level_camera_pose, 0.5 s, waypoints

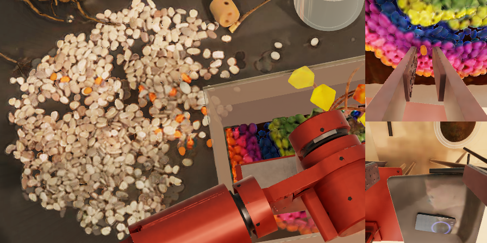R 447 989 55, -3 100 -1, 100 3 -4, 94. L 15 1063 201, 0 100 -2, 99 0 14, 16. Camera 1106, -13 95 28, 99 13 0
R612747264497600499600503496094 L504766300500600498599500514016

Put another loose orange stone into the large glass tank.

L501748302500600498599500515017
